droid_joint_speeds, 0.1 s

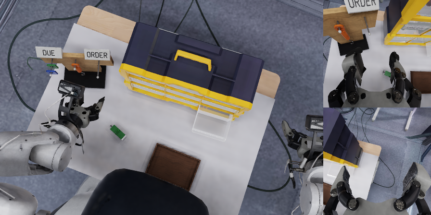R joints -96 -46 102 -118 -42 -4 49, 459 -337 321, 80 23 -56, 28 -96 0, 120. L joints 73 -18 -20 -126 0 45 25, 325 268 205, 79 -5 -61, 5 -99 15, 56. Camera 204 -8 1376, 14 5 -99, 36 -93 0

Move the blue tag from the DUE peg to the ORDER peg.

[0.00, 0.00, 0.00, 0.00, 0.00, 0.00, 0.00, 0.00, -0.08, 0.11, -0.08, -0.01, -0.06, 0.00, -0.10, 0.59]
